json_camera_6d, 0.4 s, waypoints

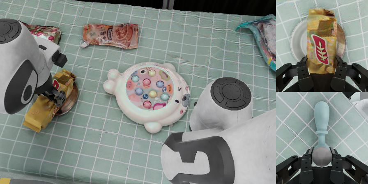R 160 131 812, 0 40 92, -82 53 -23, 34. L -255 17 857, 0 40 91, 89 42 -18, 52. Camera 840, 0 -41 -91
{"right": {"position": [0.160, 0.131, 0.812], "rotation": [0.574, 0.751, -0.326, -0.819, 0.527, -0.226], "gripper": 0.034}, "left": {"position": [-0.255, 0.017, 0.857], "rotation": [0.457, -0.813, 0.361, 0.889, 0.420, -0.181], "gripper": 0.052}}

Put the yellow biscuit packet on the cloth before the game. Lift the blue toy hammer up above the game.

{"right": {"position": [0.151, 0.106, 0.749], "rotation": [0.576, 0.748, -0.330, -0.817, 0.528, -0.231], "gripper": 0.000}, "left": {"position": [-0.246, -0.002, 0.798], "rotation": [0.461, -0.810, 0.363, 0.887, 0.422, -0.185], "gripper": 0.051}}
